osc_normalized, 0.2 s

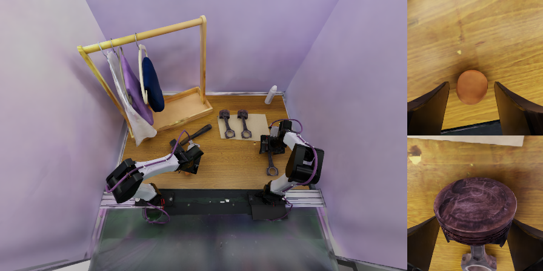R 268 -357 24, 26 11 -96, -2 -99 -12, 85. L 166 120 31, 34 -10 -93, -29 -96 -1, 61. Camera -143 40 976, 49 0 -87, -1 -100 0

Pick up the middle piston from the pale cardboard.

[0.001, 0.001, -0.003, 0.002, -0.004, 0.000, -1.00, -0.001, -0.006, 0.000, 0.000, -0.014, 0.000, -0.45]
